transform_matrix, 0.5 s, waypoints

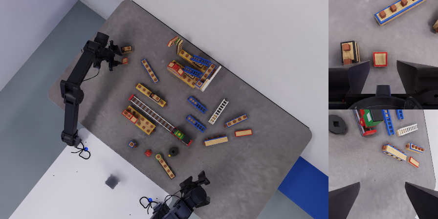R 271 -329 183, 65 7 -76, 74 -31 60, 76. L 521 381 70, 32 -40 -86, -80 -61 -1, 44. Camera 296 -116 1526, 10 9 -99, 61 -79 -1
right matrix: 0.191 0.740 0.645 0.271 0.949 -0.306 0.070 -0.329 0.249 0.599 -0.761 0.183; gripper: 0.076
left matrix: 0.516 -0.796 0.318 0.521 -0.687 -0.606 -0.402 0.381 0.513 -0.011 -0.859 0.070; gripper: 0.044

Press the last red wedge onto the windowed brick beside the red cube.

right matrix: 0.191 0.740 0.645 0.271 0.949 -0.307 0.070 -0.329 0.250 0.599 -0.761 0.183
left matrix: 0.534 -0.787 0.311 0.521 -0.679 -0.617 -0.397 0.383 0.504 0.001 -0.863 0.065
